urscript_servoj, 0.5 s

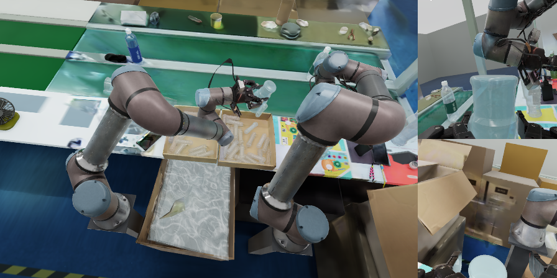R joints 70 -65 85 -50 -117 -25, 373 -508 218, -88 -16 -45, -26 95 17, 87. L joints 38 -46 94 -219 -107 -164, 553 -228 241, 36 -92 -16, -92 -32 -22, 60. Camera -171 -30 1003, 51 3 -86, 11 -99 2
servoj([1.2197, -1.1344, 1.4880, -0.8786, -2.0407, -0.4323]) # right
rq_move(2) # right
servoj([0.6633, -0.8015, 1.6455, -3.8256, -1.8670, -2.8623]) # left
rq_move(79) # left

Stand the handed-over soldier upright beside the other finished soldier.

rq_move(1) # right
servoj([0.6332, -0.7970, 1.6541, -3.8871, -1.8583, -2.9309]) # left
rq_move(195) # left
